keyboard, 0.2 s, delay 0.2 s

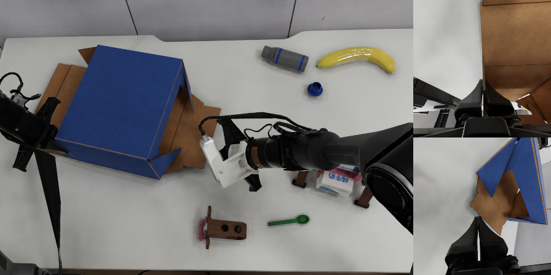R -18 791 298, -62 74 25, -39 -57 72, 0. L -357 783 320, 40 91 -12, 29 0 96, 2. Camera 851, -5 92 40, 100 5 0

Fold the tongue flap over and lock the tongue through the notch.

R> f8 L> x2
